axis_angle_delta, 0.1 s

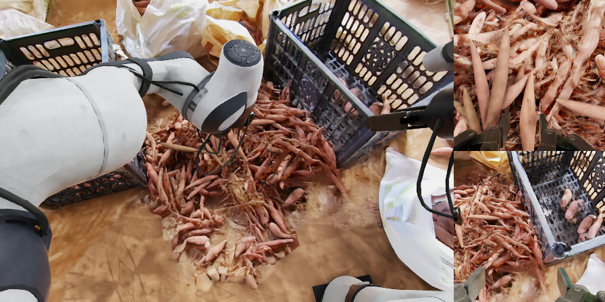R 349 -360 389, 48 2 -87, 0 -100 -2, 88. L 519 -77 135, 11 4 -99, 26 -97 -1, 38. Camera 153 -17 801, 42 -5 -91, -18 -98 -3

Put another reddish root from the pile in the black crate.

left position: 0.5 -0.8 -1.6; rotation: -0.51 0.84 -0.20 1.9; gripper: 3.8
